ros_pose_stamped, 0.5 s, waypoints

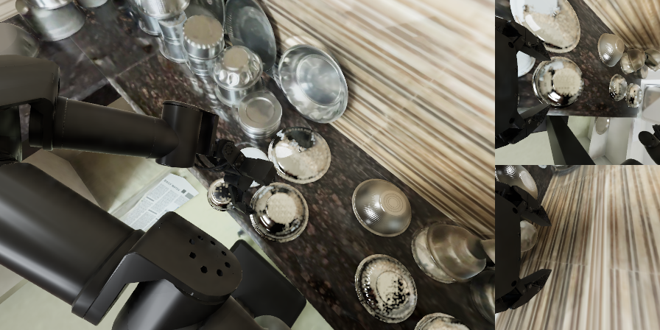R 481 -344 256, 94 23 -24, 25 -97 3, 103. L 241 255 55, 11 -57 -81, -98 -18 -1, 103. Camera 102 200 698, 27 24 -93, 66 -75 0
right_pose: {position: {x: 0.4813, y: -0.3438, z: 0.2559}, orientation: {x: -0.780, y: -0.108, z: -0.613, w: 0.065}}
right_gripper: {position: 0.1030}
left_pose: {position: {x: 0.2406, y: 0.2552, z: 0.0550}, orientation: {x: 0.732, y: -0.609, z: 0.237, w: 0.192}}
left_gripper: {position: 0.1030}

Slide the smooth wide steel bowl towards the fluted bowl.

left_pose: {position: {x: 0.2437, y: 0.2282, z: 0.0221}, orientation: {x: 0.732, y: -0.608, z: 0.237, w: 0.198}}
